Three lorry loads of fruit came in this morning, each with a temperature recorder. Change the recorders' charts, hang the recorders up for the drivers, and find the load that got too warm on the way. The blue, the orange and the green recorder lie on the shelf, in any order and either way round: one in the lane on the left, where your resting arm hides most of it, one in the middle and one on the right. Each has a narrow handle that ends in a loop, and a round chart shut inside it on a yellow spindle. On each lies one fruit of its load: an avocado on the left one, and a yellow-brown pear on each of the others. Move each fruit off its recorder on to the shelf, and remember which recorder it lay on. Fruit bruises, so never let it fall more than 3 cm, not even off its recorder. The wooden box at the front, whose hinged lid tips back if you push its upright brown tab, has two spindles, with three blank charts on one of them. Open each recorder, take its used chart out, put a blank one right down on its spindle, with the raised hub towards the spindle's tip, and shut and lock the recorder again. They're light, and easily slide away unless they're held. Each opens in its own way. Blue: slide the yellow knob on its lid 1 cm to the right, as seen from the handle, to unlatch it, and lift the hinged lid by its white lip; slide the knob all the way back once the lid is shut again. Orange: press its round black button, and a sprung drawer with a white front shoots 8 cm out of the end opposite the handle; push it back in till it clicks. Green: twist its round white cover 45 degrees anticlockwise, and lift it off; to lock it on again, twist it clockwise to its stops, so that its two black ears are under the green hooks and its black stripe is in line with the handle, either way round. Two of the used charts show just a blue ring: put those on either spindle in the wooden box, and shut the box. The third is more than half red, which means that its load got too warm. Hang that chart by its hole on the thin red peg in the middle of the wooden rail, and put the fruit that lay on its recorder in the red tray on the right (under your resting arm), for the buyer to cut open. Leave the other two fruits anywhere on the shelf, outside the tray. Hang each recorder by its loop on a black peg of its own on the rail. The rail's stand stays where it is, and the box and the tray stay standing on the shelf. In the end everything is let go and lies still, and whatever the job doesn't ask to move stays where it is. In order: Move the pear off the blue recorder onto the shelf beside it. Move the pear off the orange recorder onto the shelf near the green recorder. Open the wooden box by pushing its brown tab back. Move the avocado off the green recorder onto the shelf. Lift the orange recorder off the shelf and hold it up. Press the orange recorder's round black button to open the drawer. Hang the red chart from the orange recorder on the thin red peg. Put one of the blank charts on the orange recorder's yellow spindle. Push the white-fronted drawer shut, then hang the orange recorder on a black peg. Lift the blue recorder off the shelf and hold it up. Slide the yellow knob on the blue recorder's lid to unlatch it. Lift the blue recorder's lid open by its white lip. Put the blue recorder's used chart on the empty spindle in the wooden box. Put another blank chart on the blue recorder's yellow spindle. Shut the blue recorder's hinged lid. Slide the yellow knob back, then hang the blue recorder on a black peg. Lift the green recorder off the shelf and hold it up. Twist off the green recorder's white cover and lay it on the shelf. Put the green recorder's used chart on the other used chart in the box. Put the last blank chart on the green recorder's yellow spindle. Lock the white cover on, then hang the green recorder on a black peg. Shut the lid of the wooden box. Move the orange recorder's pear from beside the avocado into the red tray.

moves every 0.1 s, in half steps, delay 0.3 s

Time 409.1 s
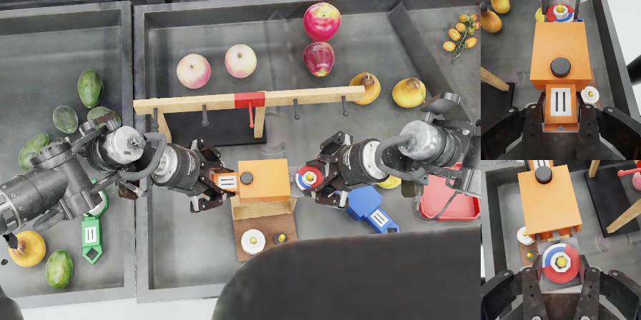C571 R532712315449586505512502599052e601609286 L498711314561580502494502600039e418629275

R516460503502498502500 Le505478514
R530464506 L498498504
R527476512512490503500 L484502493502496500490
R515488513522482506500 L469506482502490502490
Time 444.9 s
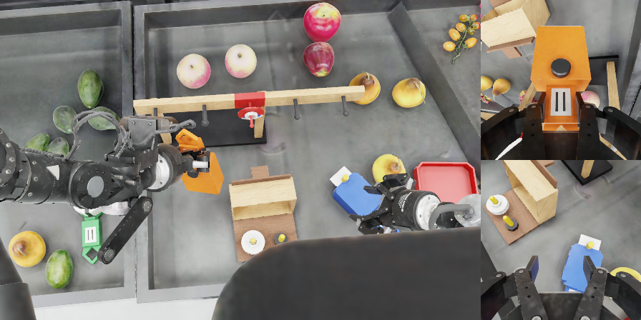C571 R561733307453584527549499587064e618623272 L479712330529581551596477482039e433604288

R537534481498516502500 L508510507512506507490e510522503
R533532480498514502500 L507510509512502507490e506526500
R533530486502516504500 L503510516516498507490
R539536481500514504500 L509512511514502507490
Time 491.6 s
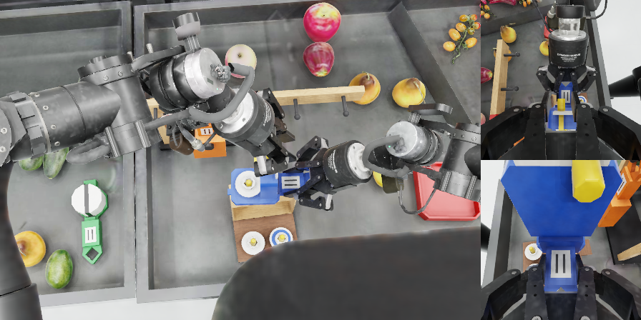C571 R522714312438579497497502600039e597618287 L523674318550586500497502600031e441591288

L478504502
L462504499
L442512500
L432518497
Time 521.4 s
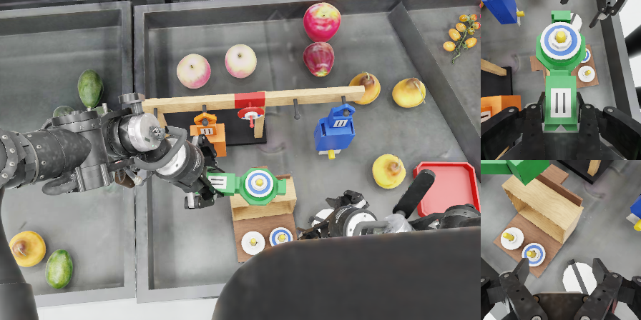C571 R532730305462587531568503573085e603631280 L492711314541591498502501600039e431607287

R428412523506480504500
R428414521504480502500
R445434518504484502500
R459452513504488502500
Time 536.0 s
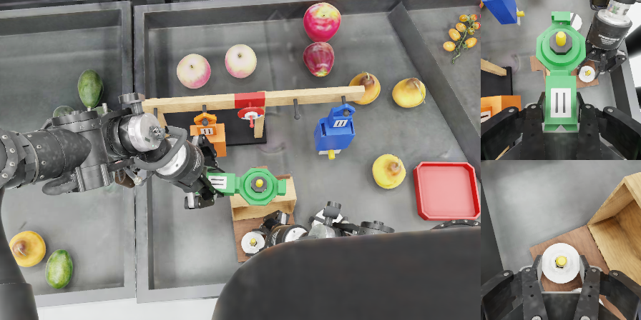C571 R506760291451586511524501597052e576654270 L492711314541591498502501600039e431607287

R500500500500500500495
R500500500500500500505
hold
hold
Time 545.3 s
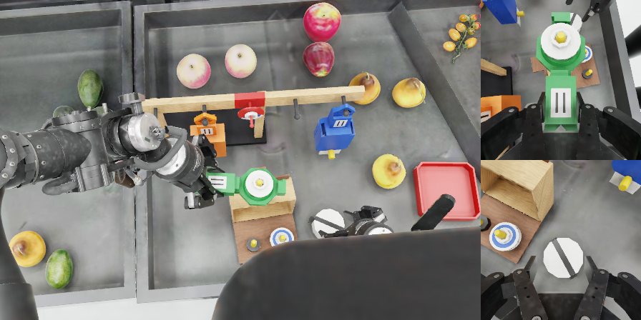C571 R549747301470588537579501562066e607640271 L492711314541591498502501600039e431607287

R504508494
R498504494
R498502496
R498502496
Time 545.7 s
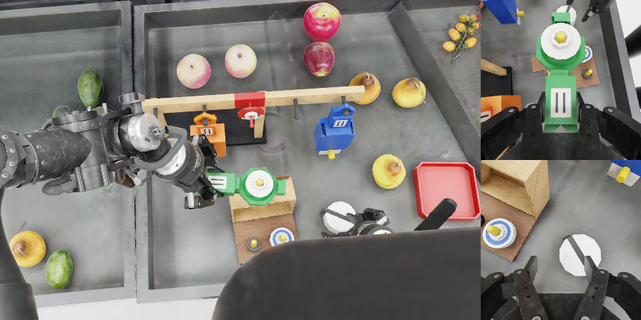C571 R551749301471588537580501560066e607641270 L492711314541591498502501600039e431607287

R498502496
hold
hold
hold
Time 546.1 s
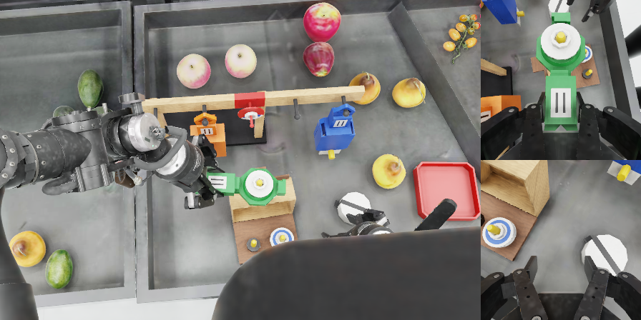C571 R551749300471588536580502560066e607641270 L492711314541591498502501600039e431607287

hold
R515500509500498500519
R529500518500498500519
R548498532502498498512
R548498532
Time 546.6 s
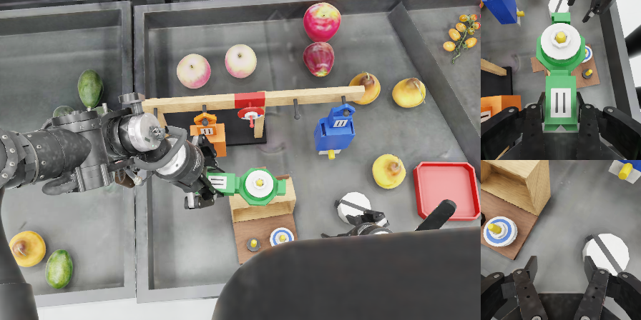C571 R551750300469588535579503561073e608640270 L492711314541591498502501600039e431607287

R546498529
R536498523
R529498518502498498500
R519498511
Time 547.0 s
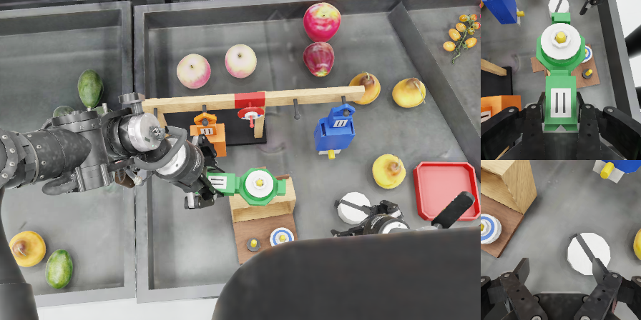C571 R559750305469588535579502562085e610638270 L492711314541591498502501600039e431607287

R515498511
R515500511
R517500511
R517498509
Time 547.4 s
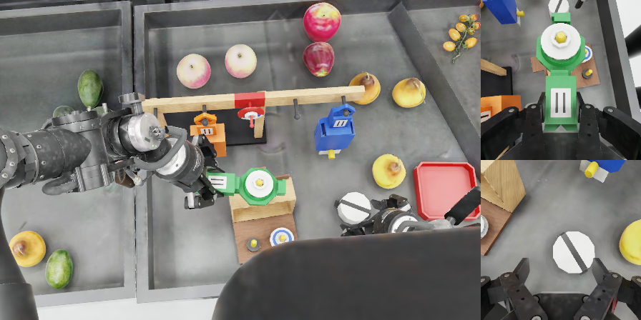C571 R563750307469588536578502563085e611637270 L492711314541591498502501600039e431607287

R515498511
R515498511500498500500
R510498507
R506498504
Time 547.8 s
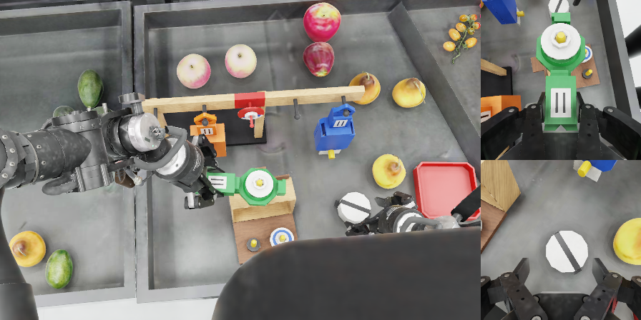C571 R565750309470588536578502563085e612636270 L492711314541591498502501600039e431607287

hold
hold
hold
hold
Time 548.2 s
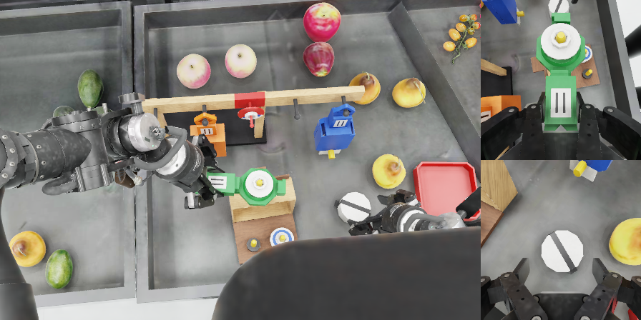C571 R566750310469588535577502563085e611637270 L492711314541591498502501600039e431607287

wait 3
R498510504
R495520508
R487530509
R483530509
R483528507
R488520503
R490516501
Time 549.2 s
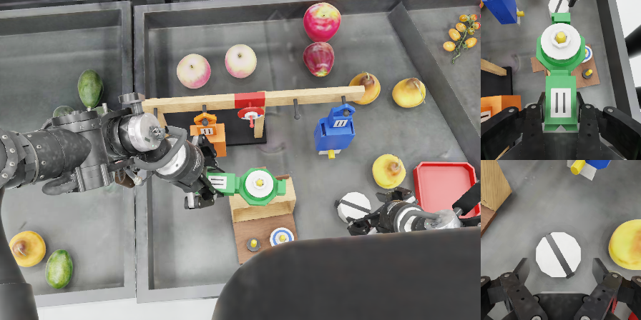C571 R566754312470588536577501563085e608640270 L492711314541591498502501600039e431607287

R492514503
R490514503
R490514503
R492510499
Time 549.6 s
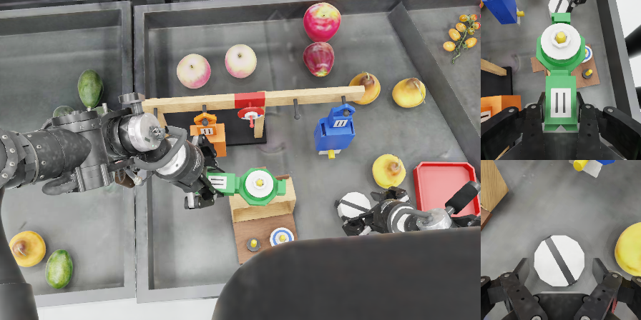C571 R565758314470588536577501563085e605643270 L492711314541591498502501600039e431607287

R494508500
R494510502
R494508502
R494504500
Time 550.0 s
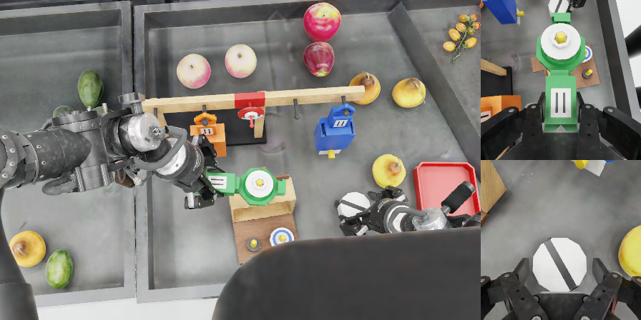C571 R564760314470588536577501564085e603645270 L492711314541591498502501600039e431607287

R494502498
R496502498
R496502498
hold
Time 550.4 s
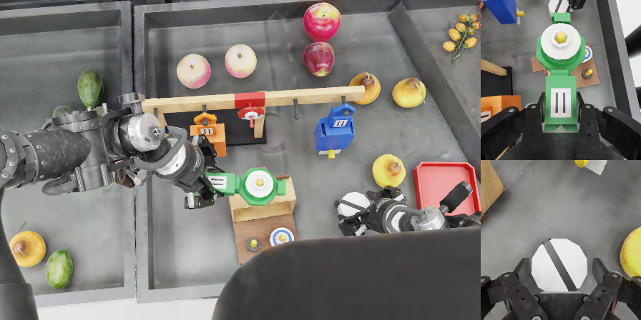C571 R563760315470588536577501564085e602646270 L492711314541591498502501600039e431607287

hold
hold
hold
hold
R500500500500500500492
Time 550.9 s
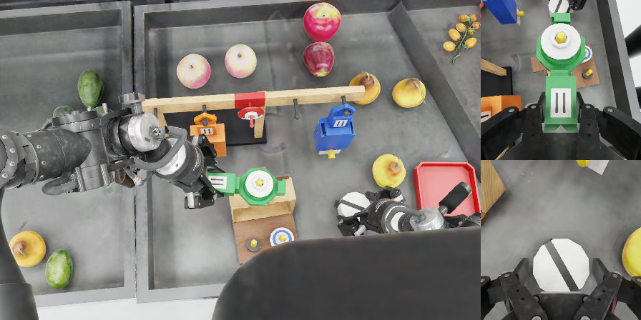C571 R563761314469588536577502563085e602646270 L492711314541591498502501600039e431607287

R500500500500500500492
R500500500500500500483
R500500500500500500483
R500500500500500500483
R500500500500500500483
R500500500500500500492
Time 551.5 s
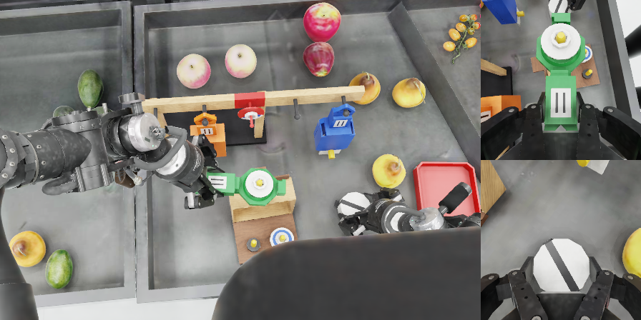C571 R563761314469588536577502563068e602646270 L492711314541591498502501600039e431607287

R500500500500500500492
R500500500500500500492
hold
hold
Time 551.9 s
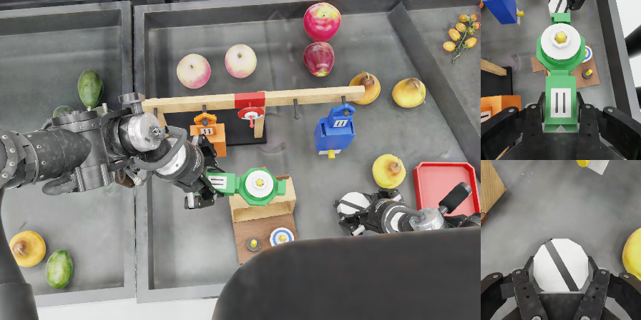C571 R563761314469588536577502563068e602646270 L492711314541591498502501600039e431607287

hold
R500490500
R500480500
R500458504500498500490
R496442504500494498490
R480428501500480498490
R464422497500470498490
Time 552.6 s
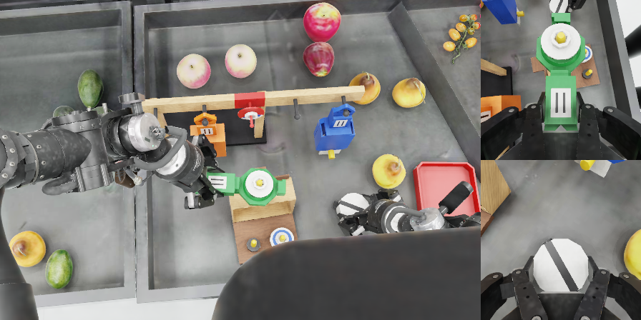C571 R562757313468588534577503564068e604642271 L492711314541591498502501600039e431607287

R458418499502466498490
R458416499502464500490
R458416499504462500490
R460416501506462498490e511444513
